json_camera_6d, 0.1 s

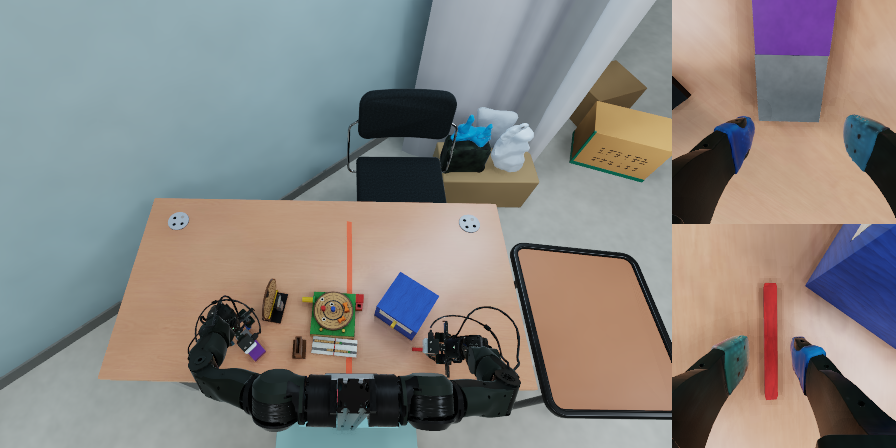R 303 407 1243, -50 28 82, 7 -93 36, 25. L -319 366 1260, 6 52 85, -70 63 -34, 56. Camera 1320, 0 -51 -86
{"right": {"position": [0.303, 0.407, 1.243], "rotation": [-0.864, -0.236, -0.446, 0.068, -0.930, 0.361], "gripper": 0.025}, "left": {"position": [-0.319, 0.366, 1.260], "rotation": [0.715, 0.572, -0.402, -0.697, 0.632, -0.339], "gripper": 0.056}}

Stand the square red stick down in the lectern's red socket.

{"right": {"position": [0.305, 0.405, 1.242], "rotation": [-0.868, -0.232, -0.438, 0.068, -0.931, 0.358], "gripper": 0.024}, "left": {"position": [-0.314, 0.364, 1.260], "rotation": [0.714, 0.568, -0.409, -0.696, 0.639, -0.327], "gripper": 0.056}}
